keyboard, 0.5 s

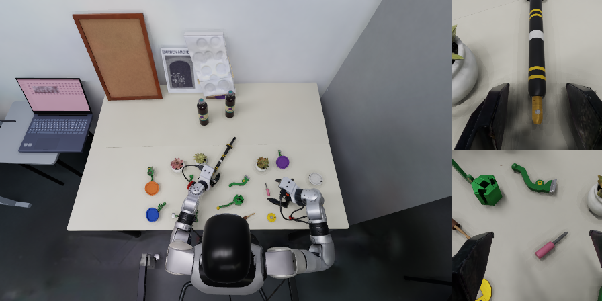R 203 935 278, -72 60 35, 46 4 89, 82. L -48 1018 392, 44 47 76, 87 -2 -49, 48. Camera 1030, 0 90 44, 100 -1 0

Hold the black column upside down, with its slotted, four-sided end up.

L> d6 f5 w10 x1
